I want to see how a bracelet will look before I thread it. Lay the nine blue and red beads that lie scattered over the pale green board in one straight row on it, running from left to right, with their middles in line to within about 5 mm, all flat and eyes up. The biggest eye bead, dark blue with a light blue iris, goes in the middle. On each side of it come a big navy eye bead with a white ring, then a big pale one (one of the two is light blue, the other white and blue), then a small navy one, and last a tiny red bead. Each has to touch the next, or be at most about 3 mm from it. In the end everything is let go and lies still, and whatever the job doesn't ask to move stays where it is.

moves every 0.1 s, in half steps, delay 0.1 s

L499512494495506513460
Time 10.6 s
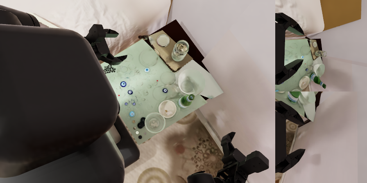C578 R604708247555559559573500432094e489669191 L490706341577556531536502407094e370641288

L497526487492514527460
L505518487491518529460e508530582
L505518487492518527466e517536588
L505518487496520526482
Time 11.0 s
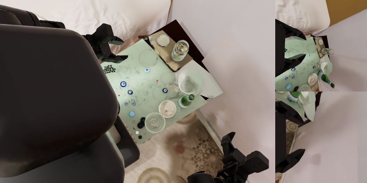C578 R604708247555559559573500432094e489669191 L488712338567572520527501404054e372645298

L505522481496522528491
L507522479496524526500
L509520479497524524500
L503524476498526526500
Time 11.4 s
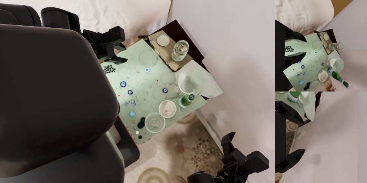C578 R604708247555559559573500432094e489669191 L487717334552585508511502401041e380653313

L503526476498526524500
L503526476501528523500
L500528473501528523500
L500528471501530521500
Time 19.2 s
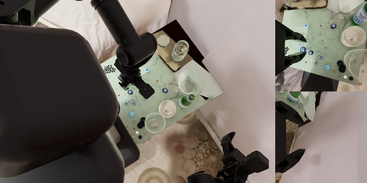C578 R604708247555559559573500432094e489669191 L492742309500600500426500433039e460635362

L484504500e499492506
L485502505
L485502505
L487502503
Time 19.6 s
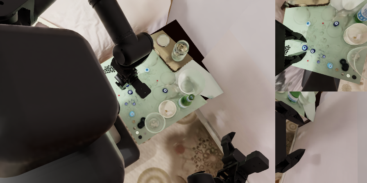C578 R604708247555559559573500432094e489669191 L489742310500600500426500433039e459634363

L492500500
L496500499
hold
hold
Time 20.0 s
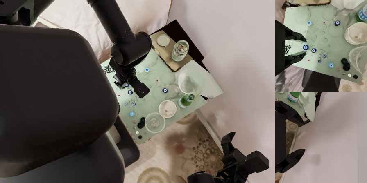C578 R604708247555559559573500432094e489669191 L488742310500600500426500433040e458634364

L496506499
L496512499
L494516499
L496512499
L499512498
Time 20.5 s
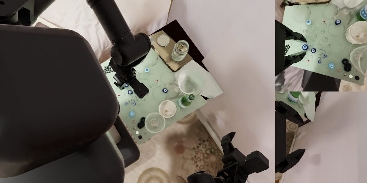C578 R604708247555559559573500432094e489669191 L488744310500600500426500433039e458635363

L500516498
L498512500
L496504501
hold
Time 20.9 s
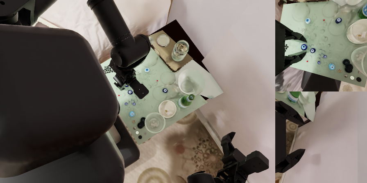C578 R604708247555559559573500432094e489669191 L488746310500600500426500433040e458636363

hold
L498500500500500500480
L498500500500500500480
L498500500500500500485
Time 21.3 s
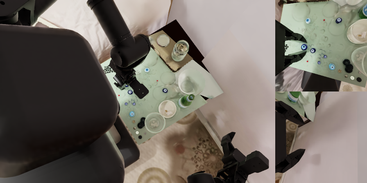C578 R604708247555559559573500432094e489669191 L488746310500600500426500433032e458636363

L500500500500500500492
L500500500500500500492
L500500500500500500492
L500486500
L500470500
L534470496
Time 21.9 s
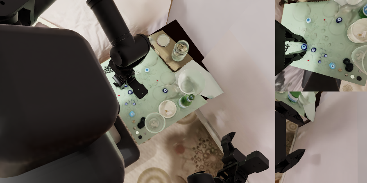C578 R604708247555559559573500432094e489669191 L487745310500600500426500433028e458636363

L559478493
L552486496
L541498499
L537504498
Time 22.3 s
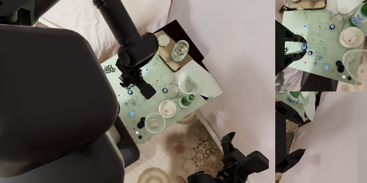C578 R604708247555559559573500432094e489669191 L495741308500600499426500433028e463634361

L539504499
L533504499
L527504498
L516506500
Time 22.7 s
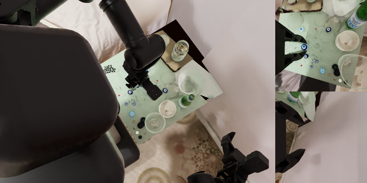C578 R604708247555559559573500432094e489669191 L500742307500600500426500433028e467634359

L508510502
L501514502
L500514500e510498494
L500512500e510498494
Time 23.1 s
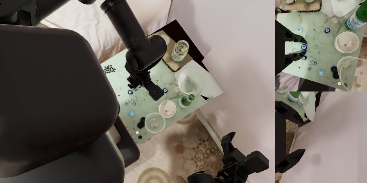C578 R604708247555559559573500432094e489669191 L502744307500600500426500433028e468635358

L503512503
L503508503
hold
hold
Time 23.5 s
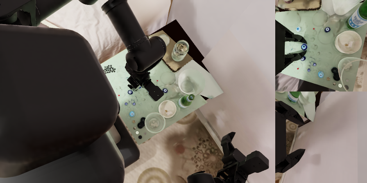C578 R604708247555559559573500432094e489669191 L502746308500600500426500433028e469634357

hold
L500500500500500500514
L500500500500500500508
L500500500500500500505
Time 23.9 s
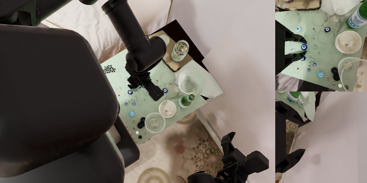C578 R604708247555559559573500432094e489669191 L502746308500600500426500433032e469634357

hold
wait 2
L500486500
L500472500
L517472498500490500500
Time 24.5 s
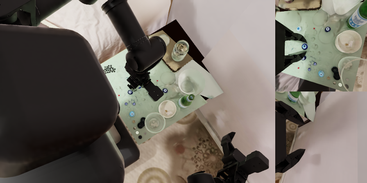C578 R604708247555559559573500432094e489669191 L501745308500600500426500433035e469634357

L530480497500478500500
L538488494500468498500
L541494493500462500500
L545496492500462500500
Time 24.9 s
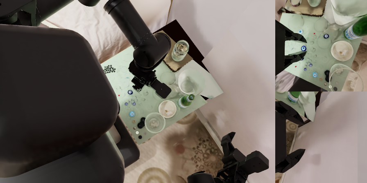C578 R604708247555559559573500432094e489669191 L507741307500600500439500421035e469635356

L547496492500462500500
L545498492500460500500
L545498494500460500500
L543498493500460500500
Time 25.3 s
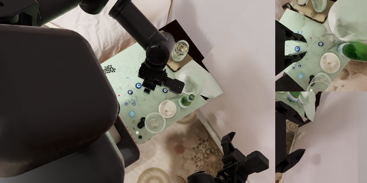C578 R604708247555559559573500432094e489669191 L516741305500600500463500407035e471639352

L543500493500460498500
L543502491500462500500
L539502491500464500500
L526500496500478500500e498518483
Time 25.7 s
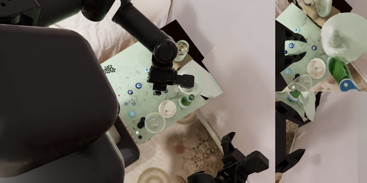C578 R604708247555559559573500432094e489669191 L525741303500600500491500400035e472642348

L519502496498482500500e495516485
L524502495498478500500
L522500495500478500500
L517500496500482500500
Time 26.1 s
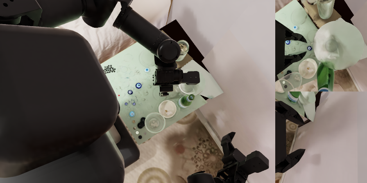C578 R604708247555559559573500432094e489669191 L530741303500600500506500400035e472644345

L509500498500492500500
L508502500500492500500
L513502499500490500500
L513504497500488502500
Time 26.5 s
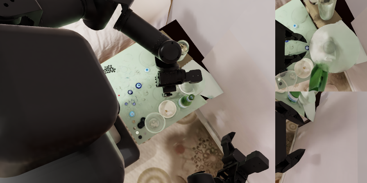C578 R604708247555559559573500432094e489669191 L532742302500600500514500401035e472645343

L513504497500488500500
L509502498500492500500
hold
hold
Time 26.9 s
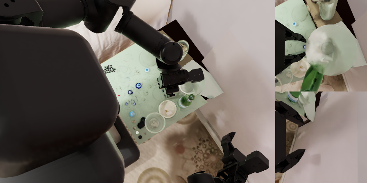C578 R604708247555559559573500432094e489669191 L534742302500600500521500402035e473646342

hold
hold
L502498500
L504500499
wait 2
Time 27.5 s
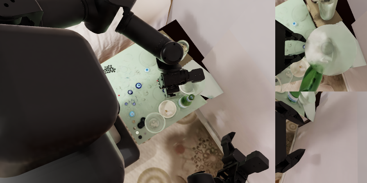C578 R604708247555559559573500432094e489669191 L534742301500600500521500402035e473646341

hold
hold
L500506502
L498512501
L494514501
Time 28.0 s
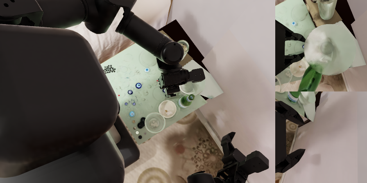C578 R604708247555559559573500432094e489669191 L535743302500600500521500402035e474646341

L494512499
L496512499
L498514500
L496510499
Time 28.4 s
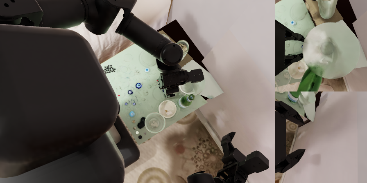C578 R604708247555559559573500432094e489669191 L534745302500600500521500402035e474646340

L496504499
hold
hold
L498502500500500500479
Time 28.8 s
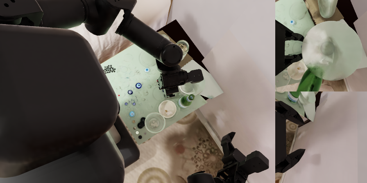C578 R604708247555559559573500432094e489669191 L534746302500600500521500402035e474647340

L498502500500500500479
L500502500500500500484
L500500500500500500492
L500500500500500500492
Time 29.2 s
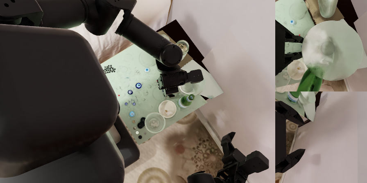C578 R604708247555559559573500432094e489669191 L534746301500600500521500402022e474647340

L500500500500500500492
L500486500
L500470500
L495472505498510500490
L487480511499520498490
L477488519500530498490
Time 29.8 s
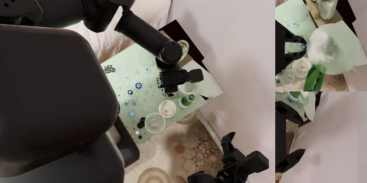C578 R604708247555559559573500432094e489669191 L532742302500600500516500401022e473645343

L469490518500538500490
L470492516500540500490
L470494514500538500490
L467494509500538500490
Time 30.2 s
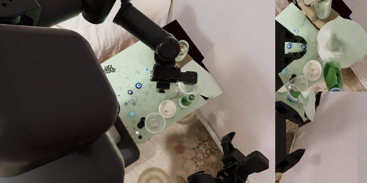C578 R604708247555559559573500432094e489669191 L526741305500600499490499401022e472642348

L468494505500538498490
L467496499500540498490
L466496496500540500490
L467496492500538500490
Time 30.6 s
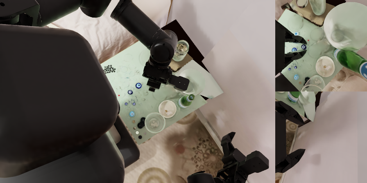C578 R604708247555559559573500432094e489669191 L519741306500600500462500408022e471639351

L467498490500538500490
L467500484500540500490
L467500482502540500490
L480498489500524500490
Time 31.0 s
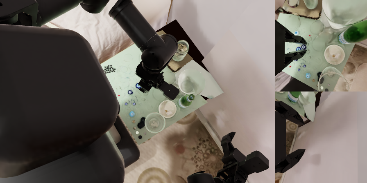C578 R604708247555559559573500432094e489669191 L512741304500600500438500422022e472637353

L484500488500518500490
L486504491500520500490
L486504489500516500490
L497508495
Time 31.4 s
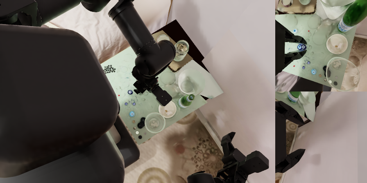C578 R604708247555559559573500432094e489669191 L508742302499600500427500432022e473636352

L502512499
L500514500
L500514502
L500510500e507496497
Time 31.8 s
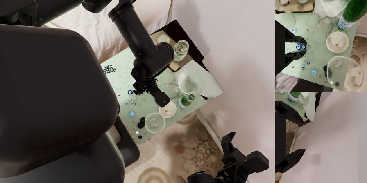C578 R604708247555559559573500432094e489669191 L508744302500600500426500433022e473636352

L496506501
L496504509
L498502508
hold
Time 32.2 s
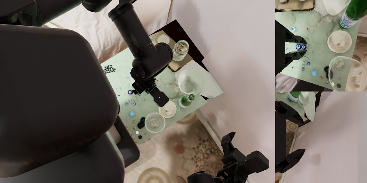C578 R604708247555559559573500432094e489669191 L507746302500600500426500433022e473636352

hold
hold
L502498500500500500514
L500500500500500500512
L500500500500500500509
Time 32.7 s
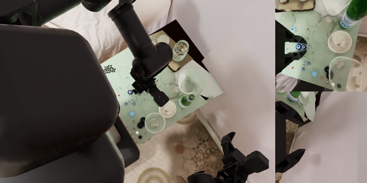C578 R604708247555559559573500432094e489669191 L507746302500600500426500433027e473636352

hold
hold
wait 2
L500486500
L500472500
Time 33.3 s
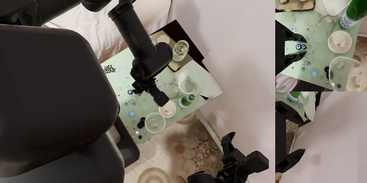C578 R604708247555559559573500432094e489669191 L506745302500600500426500433033e473636353

L481472495
L463480493
L453488489
L475492492
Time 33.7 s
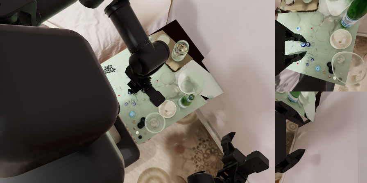C578 R604708247555559559573500432094e489669191 L501741302500600501426501433033e470635355

L479500493
L479504495
L475506494e495498505
L479506495e497496503
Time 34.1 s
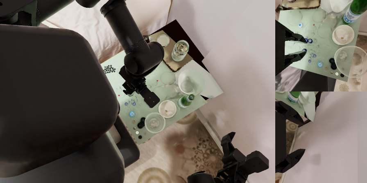C578 R604708247555559559573500432094e489669191 L497741301500600500426500433033e468636356

L484504498
L486504499
L484504496
L484504496
